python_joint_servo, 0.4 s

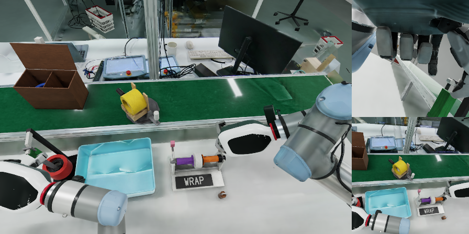R joints 56 -67 123 -223 -139 -186, 473 -202 230, 53 6 -84, -10 99 0, 8, tips 26 100 182, 27 124 185, 32 113 125, 3 132 142, -23 143 118. L joints -3 -118 -109 182 67 -70, 335 467 268, 78 38 -50, -41 91 4, 43, tips -21 88 197, -24 145 202, -19 114 125, -3 124 104, 16 127 84. Camera 154 25 818, 56 -4 -83, 1 -100 6
right.servo_j([0.979, -1.173, 2.147, -3.888, -2.433, -3.243])
right.gripper.move(0.008)
right.move_thumb(0.026, 0.100, 0.182)
right.move_index(0.027, 0.124, 0.185)
right.move_middle(0.032, 0.113, 0.125)
right.move_ring(0.003, 0.132, 0.142)
right.move_little(-0.023, 0.143, 0.118)
left.servo_j([-0.057, -2.067, -1.897, 3.180, 1.167, -1.217])
left.gripper.move(0.043)
left.move_thumb(-0.021, 0.088, 0.197)
left.move_index(-0.024, 0.145, 0.202)
left.move_middle(-0.019, 0.114, 0.125)
left.move_ring(-0.003, 0.124, 0.104)
left.move_little(0.016, 0.127, 0.084)

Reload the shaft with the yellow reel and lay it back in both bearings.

right.servo_j([0.975, -1.177, 2.144, -3.889, -2.435, -3.243])
right.gripper.move(0.039)
right.move_thumb(0.029, 0.088, 0.192)
right.move_index(0.031, 0.136, 0.194)
left.gripper.move(0.048)
left.move_thumb(-0.021, 0.089, 0.196)
left.move_index(-0.024, 0.145, 0.201)
